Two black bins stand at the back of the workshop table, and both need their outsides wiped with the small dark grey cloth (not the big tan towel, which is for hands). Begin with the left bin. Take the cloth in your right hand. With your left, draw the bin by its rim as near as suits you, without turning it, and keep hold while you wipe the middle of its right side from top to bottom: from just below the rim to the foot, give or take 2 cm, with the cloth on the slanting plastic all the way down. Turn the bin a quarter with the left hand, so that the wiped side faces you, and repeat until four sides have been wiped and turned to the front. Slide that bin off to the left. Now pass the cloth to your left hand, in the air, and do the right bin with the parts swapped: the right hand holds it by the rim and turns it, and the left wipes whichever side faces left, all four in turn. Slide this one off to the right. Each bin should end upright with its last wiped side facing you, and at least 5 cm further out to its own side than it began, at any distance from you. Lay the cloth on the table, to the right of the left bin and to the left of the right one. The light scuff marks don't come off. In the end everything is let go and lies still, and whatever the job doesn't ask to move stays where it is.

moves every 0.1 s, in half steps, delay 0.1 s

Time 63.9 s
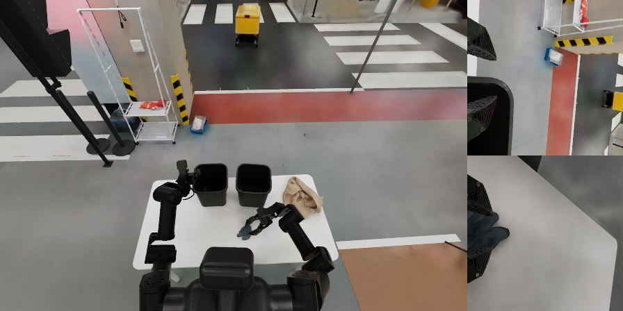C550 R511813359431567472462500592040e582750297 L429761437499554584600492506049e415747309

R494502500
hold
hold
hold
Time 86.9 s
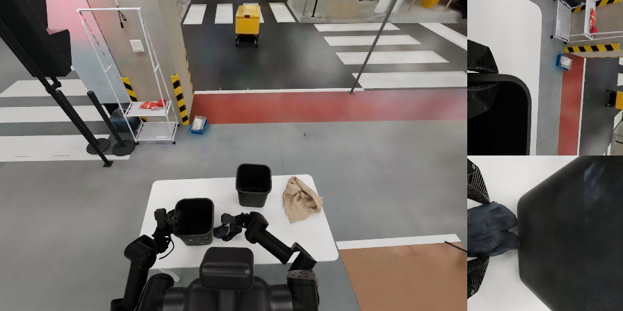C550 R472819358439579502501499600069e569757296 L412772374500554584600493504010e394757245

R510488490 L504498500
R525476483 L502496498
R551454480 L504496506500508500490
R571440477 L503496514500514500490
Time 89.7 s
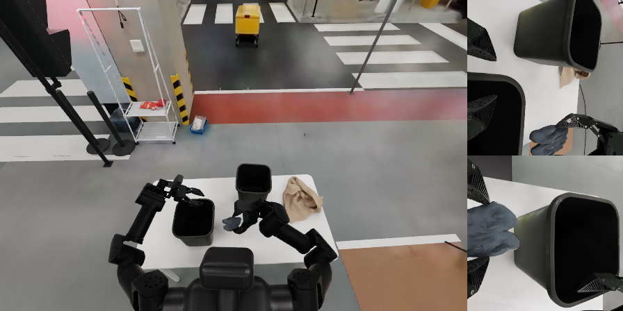C550 R489770353439579501500499600069e583743305 L451765387584554506513491401048e382731297

R465498518 L451440486502446502500
R465498518 L445470479504438502500
R473498513 L438496469502436502500
R480500509 L437500471502434504500
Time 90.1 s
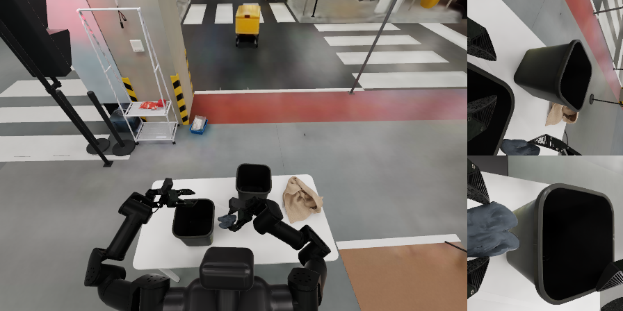C550 R483770356439579501500499600069e579743309 L440758385573553543555492417048e372730279

R490500506 L435506471500434502500
L437504471500434502500e530570415
L435504473502432502500e561598431
L439498473504434500500
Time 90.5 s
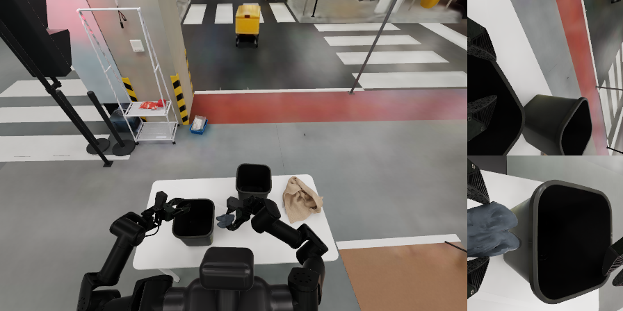C550 R482770357439579501500499600069e577743310 L427760379542555572588493454048e376740262

L437500475502434500500
L439500477502436500500
L453496482504450498500e549538472
L465498486504464498500e519512471
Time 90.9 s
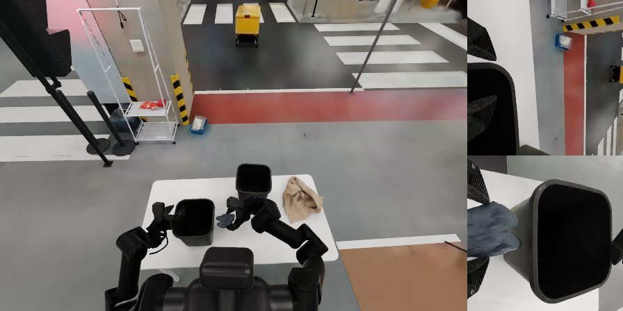C550 R482770357439579501500499600069e577743310 L416761374508554584600492496048e390755255

L478504491500482502500
L494500498
L494496502
L492496502
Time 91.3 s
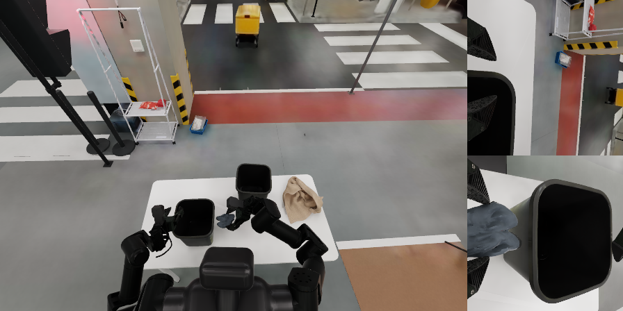C550 R482770357439579501500499600069e577743310 L414762373502554584600492503048e392756252

L492496502
L492496502
L492496502
L494498500
L496498500
hold
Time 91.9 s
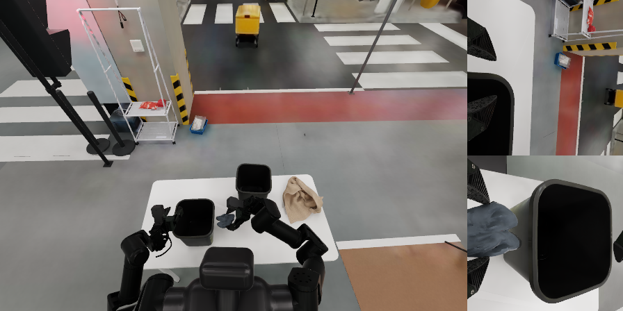C550 R482770357439579501500499600069e577743310 L413761373501554584600493503048e392756252

hold
hold
R496500498 L500530498500500500496
R492500496 L502558498
R490500496 L508566494498500498480
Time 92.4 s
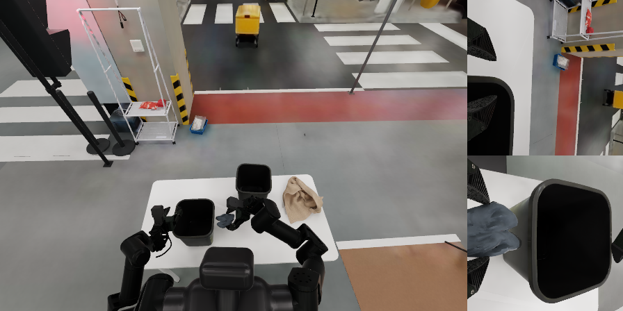C550 R481770357439579501500499600069e577743310 L412766374500553585600494504046e392756249

R488500497 L508554494498500498482
R488500499 L504532496498500498460
R488500499 L504514496498502498467
R484500499 L502502500500500500479
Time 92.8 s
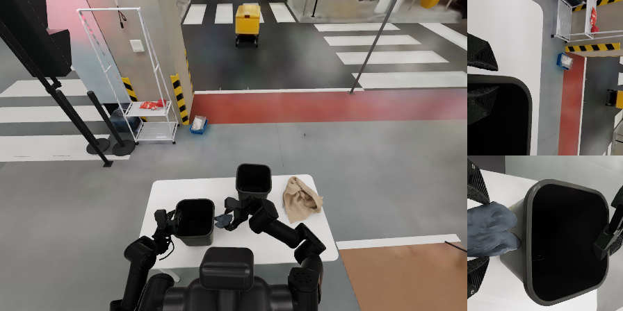C550 R479770357439579501500499600069e574743311 L413773373501554584600492503010e394756244

R478502499 L498502498498500500490
R484502499 L500502500500500500490
R490500498 L502502500500500500490
R494514496 L504502498
